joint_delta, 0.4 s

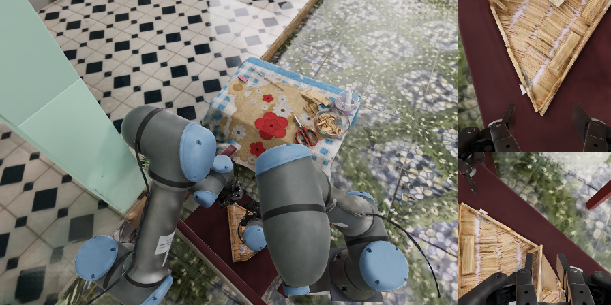R joints 5 -131 -148 -1 62 94, 228 -88 -150, 49 -11 -87, 2 -99 14, 29. L joints -117 -134 -128 -12 84 112, 318 42 -182, -9 -7 -99, -64 77 1, 65. Camera -101 5 945, 52 3 -86, 3 -100 -2

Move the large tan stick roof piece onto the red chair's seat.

R500710485309500501501 L588611522241331618501
